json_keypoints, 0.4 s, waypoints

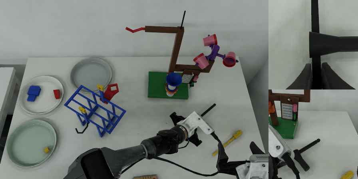R 190 -297 213, 94 -2 -34, -1 -100 2, 87. L 331 -217 43, 52 -53 -67, -77 -62 -12, 8. Camera -12 5 912, 50 0 -87, 0 -100 0
{"right": {"points": [77.6, -294.5, 253.4, 191.2, -243.2, 211.7, 189.8, -350.4, 214.0]}, "left": {"points": [268.2, -154.1, 123.6, 320.2, -226.3, 41.8, 342.2, -208.7, 45.1]}}

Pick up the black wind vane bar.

{"right": {"points": [77.7, -294.4, 253.6, 191.3, -242.6, 211.9, 189.9, -350.9, 214.1]}, "left": {"points": [271.7, -145.5, 166.9, 323.7, -217.5, 85.5, 334.8, -201.5, 80.9]}}
